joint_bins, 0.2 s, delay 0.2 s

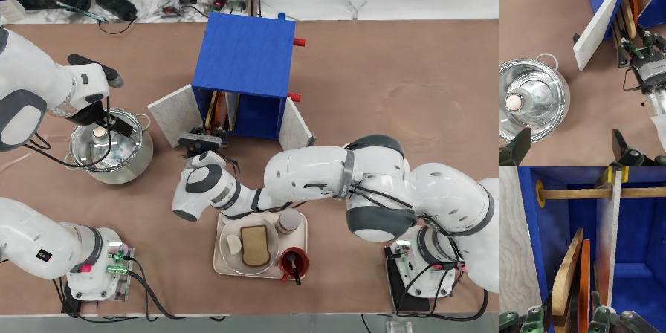R joints 73 55 7 -73 -84 100 129, 393 147 149, 94 -15 -30, -15 -99 1, 41. L joints -29 -55 -4 -153 -2 109 -5, 265 363 371, 16 -7 -98, -41 -91 0, 85. Camera -89 23 1036, 35 0 -94, -1 -100 0

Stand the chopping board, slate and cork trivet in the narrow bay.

129 132 128 130 128 128 130 121 128 128 128 128 128 128 128 255
